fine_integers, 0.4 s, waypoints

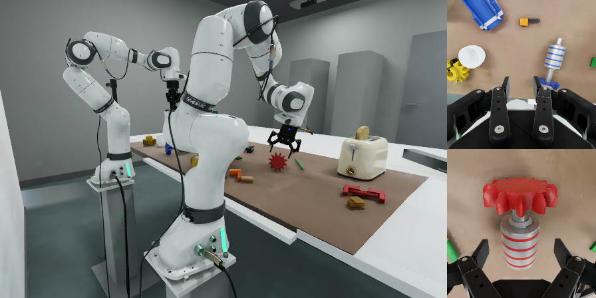R 548 -254 60, -7 29 -95, -56 78 28, 87. L 341 414 272, 0 0 -100, 8 -100 0, 37. Camera -346 -914 327, 62 75 -22, 77 -64 0
54808,-25417,5973,-9153,29431,4692,8749,34064,41372,27170,-31343,-1222,28,3735

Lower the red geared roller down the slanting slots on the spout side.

54725,-24727,3237,-9029,29345,4415,8749,34048,41373,27141,-31338,-1231,38,3775
